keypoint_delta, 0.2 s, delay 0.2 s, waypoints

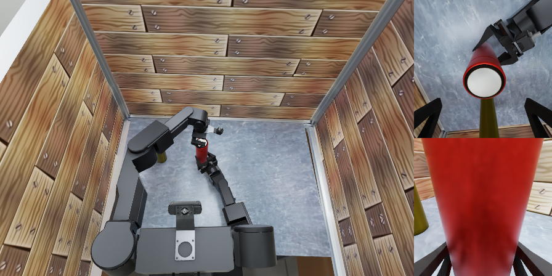R -14 1223 629, -50 1 87, 87 0 50, 66. L -17 1043 630, 0 100 0, -16 0 -99, 100. Camera 1311, 1 86 52, 100 -1 0

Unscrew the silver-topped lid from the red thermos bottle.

R499499499537502523467502481 L504503497501499504501500495
